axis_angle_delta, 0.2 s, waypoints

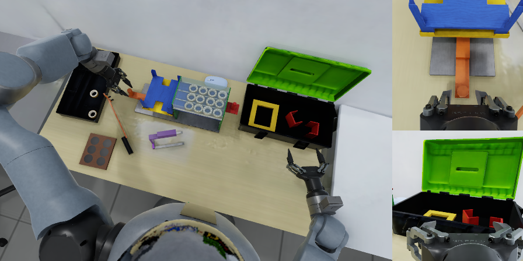R 419 -331 117, 93 27 -26, 28 -96 0, 103. L 508 419 52, 0 -35 -94, -100 0 0, 45. Camera 124 8 948, 30 8 -95, 25 -97 0

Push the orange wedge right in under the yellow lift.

left position: 0.0 -0.2 0.0; rotation: -0.57 -0.10 -0.81 0.2; gripper: 4.1
